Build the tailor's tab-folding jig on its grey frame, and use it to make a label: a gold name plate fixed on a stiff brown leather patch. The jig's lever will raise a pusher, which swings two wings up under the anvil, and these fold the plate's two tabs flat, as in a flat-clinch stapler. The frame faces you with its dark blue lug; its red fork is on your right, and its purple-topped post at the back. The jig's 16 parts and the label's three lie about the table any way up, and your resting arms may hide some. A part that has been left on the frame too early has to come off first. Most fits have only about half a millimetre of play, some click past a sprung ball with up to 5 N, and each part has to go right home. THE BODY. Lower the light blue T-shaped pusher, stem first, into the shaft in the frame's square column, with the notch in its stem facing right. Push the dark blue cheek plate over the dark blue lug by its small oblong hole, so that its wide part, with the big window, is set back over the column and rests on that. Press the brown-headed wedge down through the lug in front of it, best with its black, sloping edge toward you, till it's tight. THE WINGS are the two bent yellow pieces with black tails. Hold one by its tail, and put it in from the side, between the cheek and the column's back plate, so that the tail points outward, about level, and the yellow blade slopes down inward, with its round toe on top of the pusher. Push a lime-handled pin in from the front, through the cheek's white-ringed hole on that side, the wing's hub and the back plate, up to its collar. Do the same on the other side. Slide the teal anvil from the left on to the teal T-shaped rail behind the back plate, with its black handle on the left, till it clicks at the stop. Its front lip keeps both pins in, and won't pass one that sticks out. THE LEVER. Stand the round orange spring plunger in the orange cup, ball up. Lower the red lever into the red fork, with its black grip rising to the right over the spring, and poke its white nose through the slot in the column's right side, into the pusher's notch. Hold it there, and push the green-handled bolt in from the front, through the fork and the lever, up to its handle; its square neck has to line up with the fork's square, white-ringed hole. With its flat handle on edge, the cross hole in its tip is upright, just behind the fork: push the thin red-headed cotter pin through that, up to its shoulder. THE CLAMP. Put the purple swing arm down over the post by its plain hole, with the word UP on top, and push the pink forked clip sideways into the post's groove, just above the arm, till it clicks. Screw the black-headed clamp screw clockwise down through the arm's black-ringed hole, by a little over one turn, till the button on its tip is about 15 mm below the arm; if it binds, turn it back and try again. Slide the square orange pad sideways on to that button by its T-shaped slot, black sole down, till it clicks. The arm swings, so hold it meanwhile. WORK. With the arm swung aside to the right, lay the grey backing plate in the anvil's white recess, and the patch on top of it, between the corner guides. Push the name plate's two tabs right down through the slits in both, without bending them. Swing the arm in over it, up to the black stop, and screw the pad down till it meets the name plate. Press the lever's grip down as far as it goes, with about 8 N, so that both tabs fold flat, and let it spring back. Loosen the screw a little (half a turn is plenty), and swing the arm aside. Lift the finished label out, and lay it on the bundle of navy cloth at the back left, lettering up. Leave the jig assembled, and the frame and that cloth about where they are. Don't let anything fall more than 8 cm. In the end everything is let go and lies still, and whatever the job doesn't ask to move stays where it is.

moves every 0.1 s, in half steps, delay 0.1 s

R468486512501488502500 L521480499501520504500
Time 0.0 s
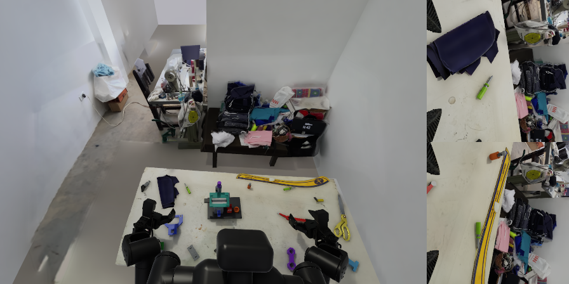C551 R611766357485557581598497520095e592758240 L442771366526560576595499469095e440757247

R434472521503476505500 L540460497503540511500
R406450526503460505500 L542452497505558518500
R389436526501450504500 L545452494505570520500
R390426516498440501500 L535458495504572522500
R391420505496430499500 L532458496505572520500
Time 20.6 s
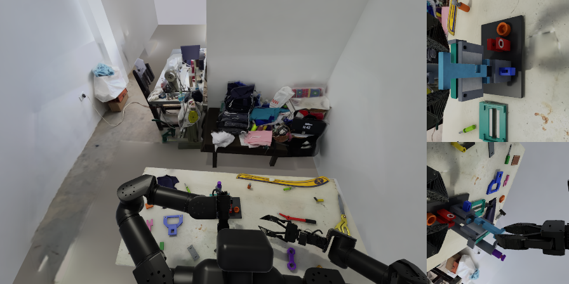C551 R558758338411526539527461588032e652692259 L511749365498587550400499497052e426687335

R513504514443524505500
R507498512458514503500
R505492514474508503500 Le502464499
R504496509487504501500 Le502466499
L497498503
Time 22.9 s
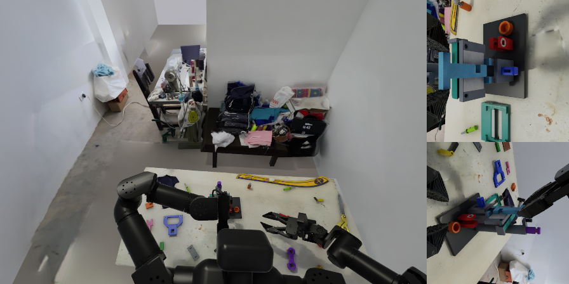C551 R561759342417540539543500590032e651688252 L511750366498586551400500497052e427679334

L500506500
L500510500
L500510500
L500512500
L500514500
L500516500e506490502
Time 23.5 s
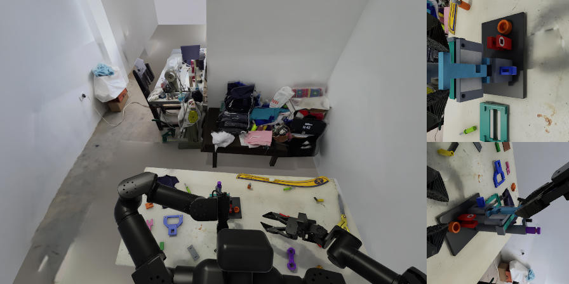C551 R561759342417540539543500590032e651688252 L511752366498586551400500497052e427680335

L500510500e506488502
hold
hold
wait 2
L500518500
L500536500
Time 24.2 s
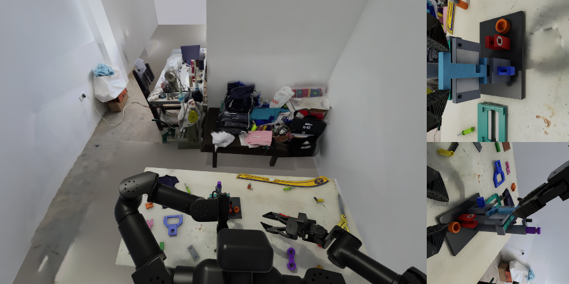C551 R561759342417540539543500590032e651688252 L511754366499586551400500497052e428679335

L500546500
L501546498
L499546498
L500548500
L500546500
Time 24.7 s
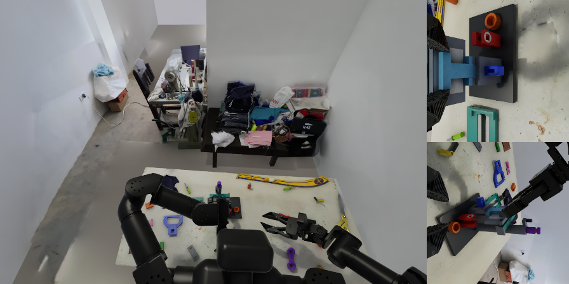C551 R561759342417540539543500590032e651688252 L511764366499586552400500498052e430684336

L501544498
L501526498
L500510500
L500504500
hold
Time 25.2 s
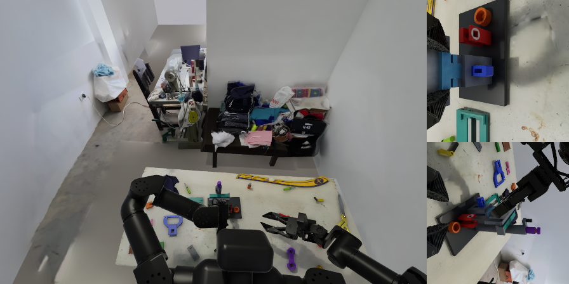C551 R561759342417540539543500590032e651688252 L511770366498586552400500497052e431687337

R509520482501490498500 L500502500498498499514
R518542465503478497500 L500502500498498499511
R530568444500470492500 L500500500500500500508
R533578426499466489500
R537576419496466491500 L501484490
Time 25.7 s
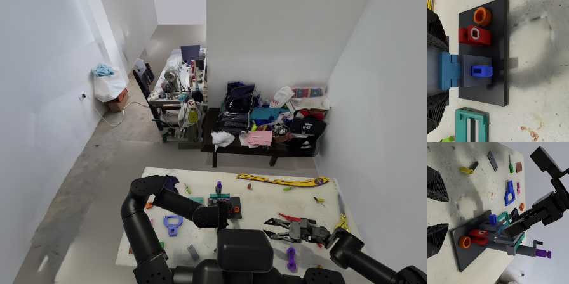C551 R565768333413542525526496597032e652690255 L511771366498586551400500497061e431687337

R535574416494466490500 L499468479
R533562424496470491500 L483448462492490490464
R529550431496476493500 L466440449484478481464
R524538449495482495500 L428466451475462468473
R517528461495486496500 L398496456467450460489
